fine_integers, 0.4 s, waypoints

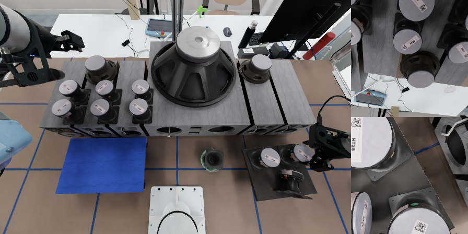R 250 -532 217, 0 0 -100, 91 -41 0, 87. L 516 341 496, 59 16 -80, -27 96 0, 87. Camera 165 11 811, 39 -1 -92, -1 -100 1
25007,-53225,21709,-26332,-17132,57,8747,51612,34107,49585,-3359,24712,1074,8732

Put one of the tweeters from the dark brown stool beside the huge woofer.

25004,-53176,19832,-26296,-17159,26,8760,51613,34094,49585,-3355,24708,1075,8760
